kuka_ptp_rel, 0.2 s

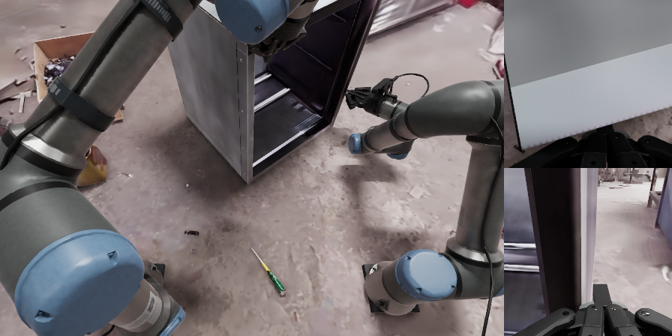R joints -87 -132 -112 47 128 -13, 682 -314 173, 71 66 -24, 68 -73 2, 0. L joints -131 -95 -61 -103 113 -63, 392 11 544, 40 18 -90, 41 -91 0, 0. Camera -143 47 938, 53 -1 -85, 0 -100 1

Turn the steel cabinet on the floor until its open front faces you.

R: PTP_REL {A1 0.28, A2 0.21, A3 -0.39, A4 0.15, A5 -0.41, A6 0.12}
R: GRIP(0.0)
L: PTP_REL {A1 0.29, A2 0.53, A3 -0.73, A4 0.39, A5 -0.16, A6 0.32}
L: GRIP(0.6)
